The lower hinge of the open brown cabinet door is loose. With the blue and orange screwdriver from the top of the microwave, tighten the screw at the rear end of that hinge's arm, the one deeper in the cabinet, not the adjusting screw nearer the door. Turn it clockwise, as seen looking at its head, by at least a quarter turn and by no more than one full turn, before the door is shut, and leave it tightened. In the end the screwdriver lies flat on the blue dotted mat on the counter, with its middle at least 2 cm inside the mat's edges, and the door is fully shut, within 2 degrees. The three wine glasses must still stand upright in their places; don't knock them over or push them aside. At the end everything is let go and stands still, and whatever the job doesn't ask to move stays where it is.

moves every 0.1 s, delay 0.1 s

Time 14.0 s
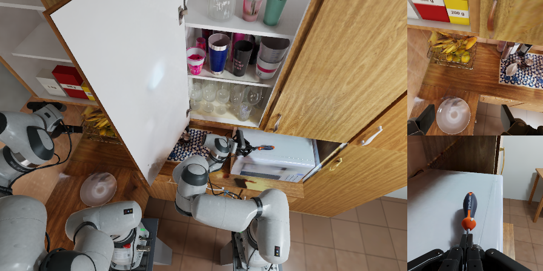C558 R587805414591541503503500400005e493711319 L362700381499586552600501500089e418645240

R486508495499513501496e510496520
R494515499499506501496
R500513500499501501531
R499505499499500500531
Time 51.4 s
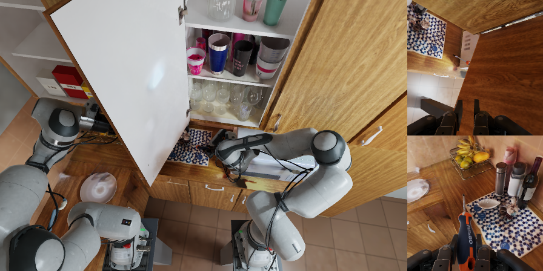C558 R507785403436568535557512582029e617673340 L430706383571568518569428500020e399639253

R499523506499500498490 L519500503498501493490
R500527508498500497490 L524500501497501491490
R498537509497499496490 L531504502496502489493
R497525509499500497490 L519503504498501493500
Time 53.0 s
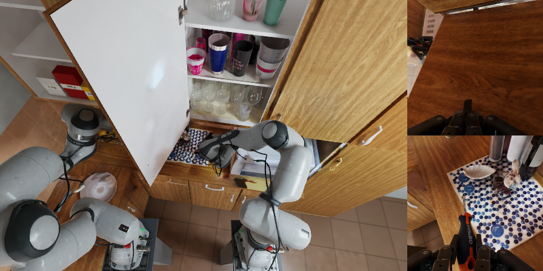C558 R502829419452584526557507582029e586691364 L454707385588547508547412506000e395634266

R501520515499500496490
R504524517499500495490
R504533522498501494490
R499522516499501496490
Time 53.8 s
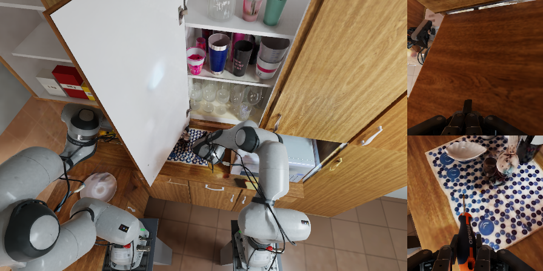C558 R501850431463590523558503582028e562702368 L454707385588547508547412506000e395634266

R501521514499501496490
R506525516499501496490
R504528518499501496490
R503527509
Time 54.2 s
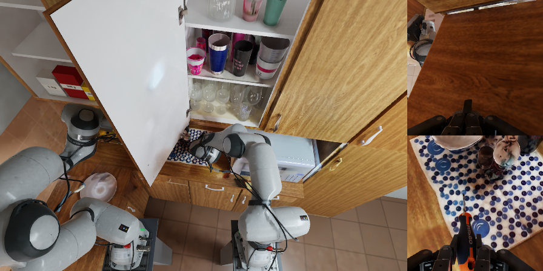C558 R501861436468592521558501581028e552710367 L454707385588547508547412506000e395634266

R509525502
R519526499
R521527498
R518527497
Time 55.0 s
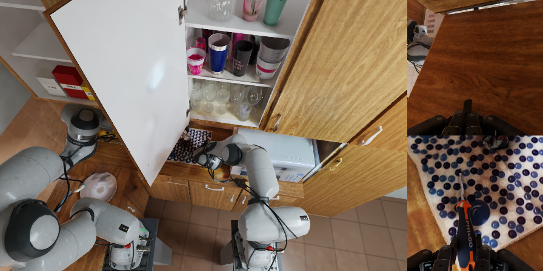C558 R508882433470593521558501581029e554730365 L454707385588547508547412506000e395634266

R505508503
R505511502
R505509503
R505507503
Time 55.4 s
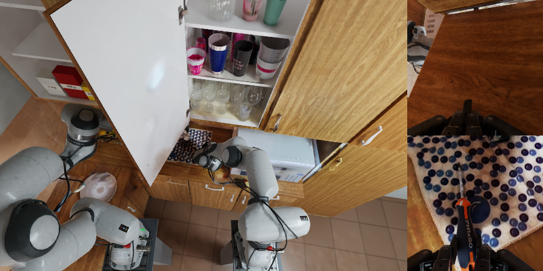C558 R509885432470593521558501581029e554733364 L454707385588547508547412506000e395634266

R505506503
R505507503
R505507503
R504504503
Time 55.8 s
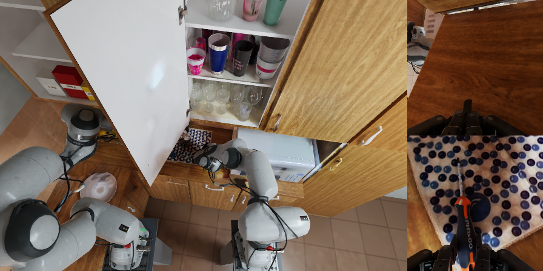C558 R509888432469593521558501581029e554736363 L454707385588547508547412506000e395634266

R504501502
R504500502
R504500502
R504500502
R504500502
R504500502
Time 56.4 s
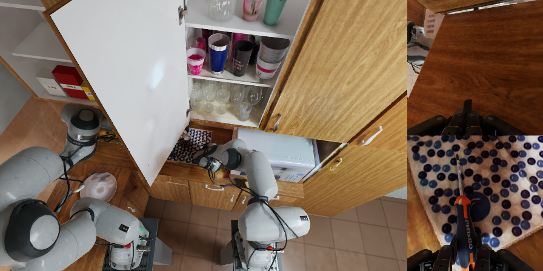C558 R510889432469593521558500581028e554737363 L454707385588547508547412506000e395634266

R502500502
hold
hold
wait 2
R500500500500500500523
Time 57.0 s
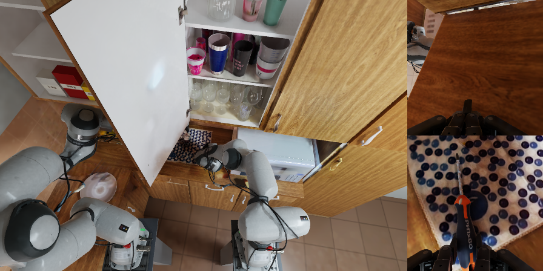C558 R510889433470593522559500581028e554737363 L454707385588547508547412506000e395634266

R500500500500500500523
R500500500500500500523
R500500500500500500514
R500500500500500500506
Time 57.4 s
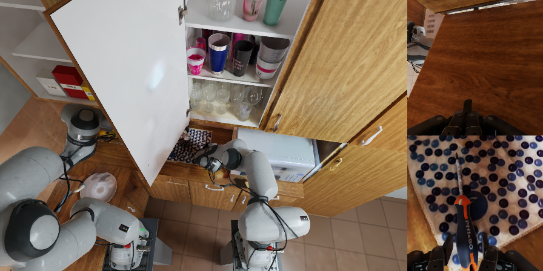C558 R510889433470593522559500581048e554737363 L454707385588547508547412506000e395634266

hold
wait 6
R501485499 L505500498
R503470497 L509500496
R504459495 L513499494
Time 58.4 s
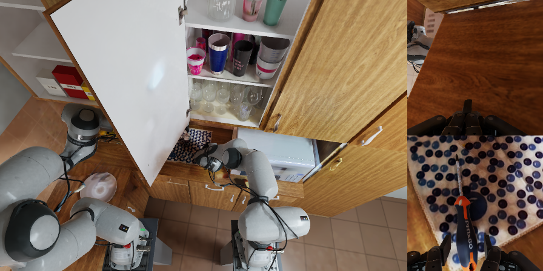C558 R510886433470593522558500581051e555735364 L454707384588547508547412506000e395634266

R504473495 L508499497
R510490483499499499500 L507499497
R516499472499498498500 L507499498
R519494468499498498500 L509499497501500500500
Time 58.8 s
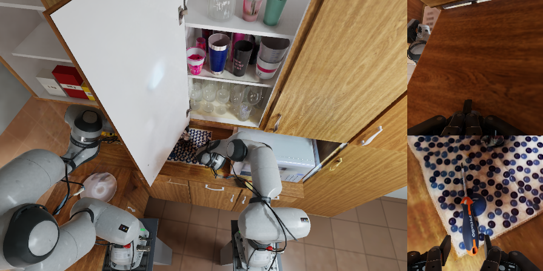C558 R513877429470593521558500582051e559723367 L458707382588547508547412506000e395635264

R518493471499498499500 L509500497
R518499471499498498500 L509500496502500500500
R518504468 L511500495
R511501480500499499500 L508499497
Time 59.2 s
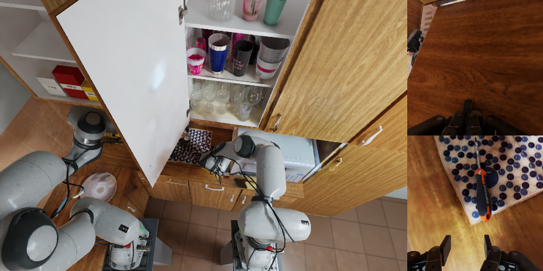C558 R521877416473594518556500583051e567719368 L461707381588548508548412504000e394636263

R511500481499499499500e510496500 L508499497502499500500
R515501476499499498500 L510499497
R518502467499498497500 L513500495503500500500
R512500479 L510500496
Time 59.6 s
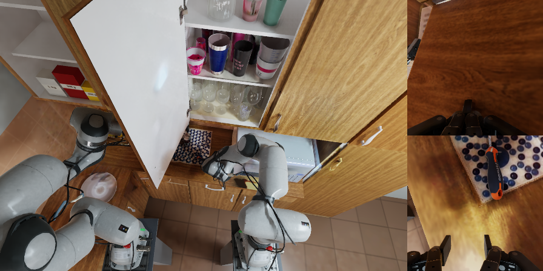C558 R527878406475595517554500584051e571719368 L464707380587548509548412502000e394637261

R513500482499499500500 L511500498502500500500
R516501477499498499500 L512499497502499501500
R521502467499498498500 L516499495503499501500
R514501480 L511499496
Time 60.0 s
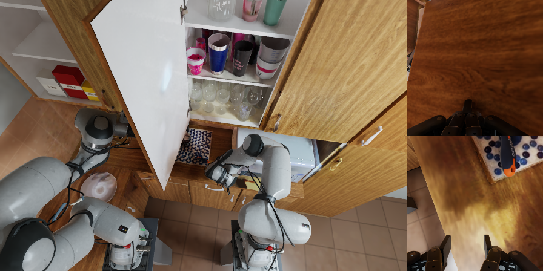C558 R534879396477596515552500585051e577719368 L468707379587549510549413499000e393637259

R515500485499498500500 L511500497
R521499482499497500500 L513500498502500500500
R529498474499497500500 L517500497503500501500
R519497484 L512500498
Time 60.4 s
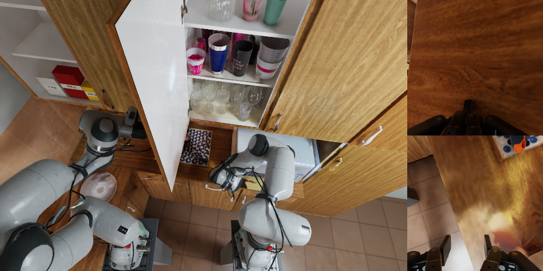C558 R542880388477597513550500587051e583719367 L473707378586549511550413497000e393638258

R519496489500497502500 L511500498502500500500
R524496489499496502500e522492494 L512499499503500500500
R533495483499496502500e532490490 L516500498503500501500
R522495488 L511500498e504500498
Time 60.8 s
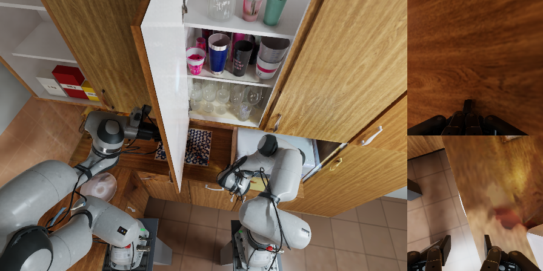C558 R552879382475596511546502589051e594718364 L478707377586550512551414494000e393638258

R518495491500498502500 L511499498502500500500e505499499
R523495491499496502500 L512500500
R534494487499496503500 L516501500502500501500
R524494491500497503500 L512501501
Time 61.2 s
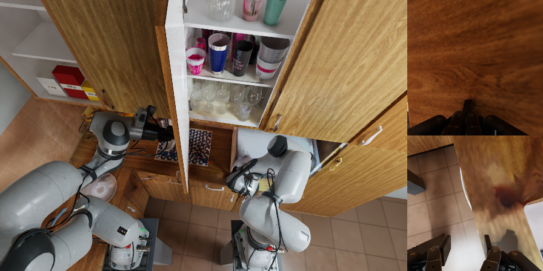C558 R563878378473596509542503591051e604716360 L483707376585550513552415491000e394637258

R507497496 L515499502503499500500
R495499500 L519500502504499501500
R495500501 L526501502504500502500
L527500503504501501500
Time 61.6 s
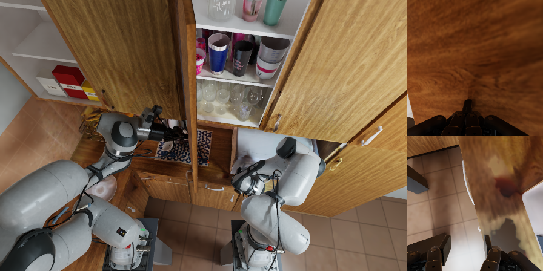C558 R566877377470595509540504592051e611715356 L489707377584551515553416487000e395636261

R503499499 L524499507504500501500
L522500506504500501500
L523500507504500501500
L523500508504500501500
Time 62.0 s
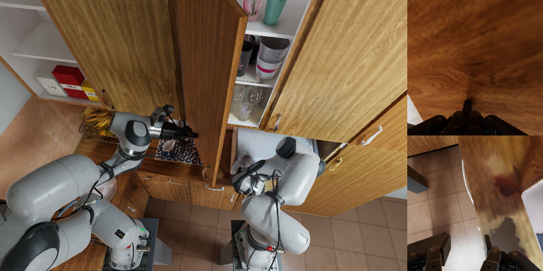C558 R566877376470595509540504591051e611715356 L499707379583552517555418482000e398634267

L523500510504499502500
L522499510503498501500
L521499511502496500500
L521500512502495500500
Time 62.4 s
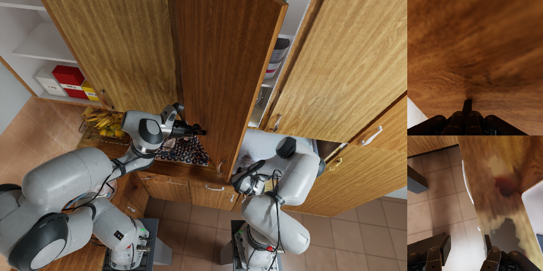C558 R566877376470595509540504591051e611715356 L508707383582553521557420479000e402631273

L520500513503495500500
L520500514502495500500
L519500515502495500500
L519499516502495500500
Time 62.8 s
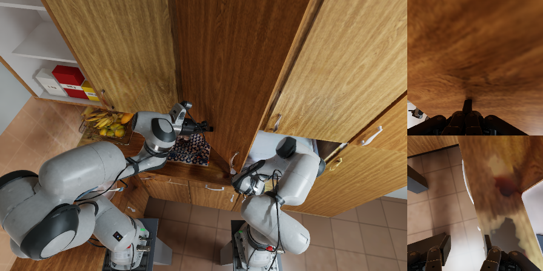C558 R566877376470595509540504591051e611715356 L516708388580553528559421481000e408629280

L518499516502494500500
L517500517502495501500
L516500517502495501500
L515499519502495500500
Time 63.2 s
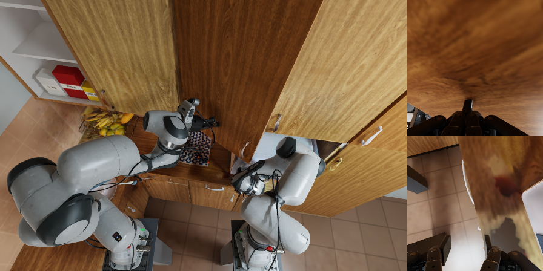C558 R566877376470595509540504591051e611715356 L523708395578553534561422483000e415628287

L514499519503494500500
L514500519502494500500
L513500520502495501500
L511499521502495501500
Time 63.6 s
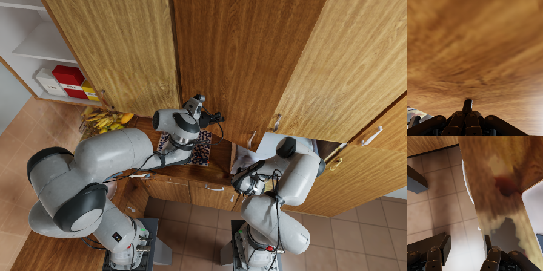C558 R566877376471595509540504591051e611715356 L529708403575552541562423485000e422629294

L510499522502495501500
L510499521502495501500
L508500519501495500500
L506499517502495500500
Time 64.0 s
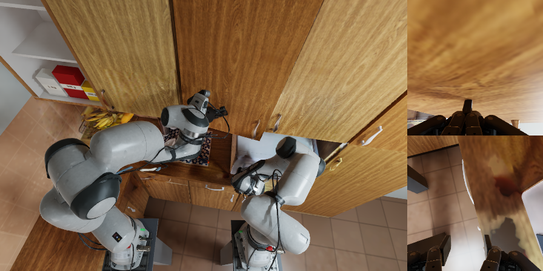C558 R566877376471595509540504591051e611715356 L533708412571552547564424488000e428630300

L504500512502497501500
L503499510501497501500
L502500509
L502499508500498500500
